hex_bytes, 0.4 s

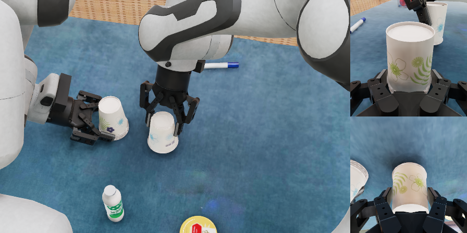R -27 816 602, -18 90 -41, 91 0 -41, 60. L -159 873 648, 89 46 1, 2 -1 -100, 72. Camera 892, 0 79 61, 100 0 0

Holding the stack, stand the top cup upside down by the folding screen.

8007FC8067F880C8134AE8017FC7FF800800800272
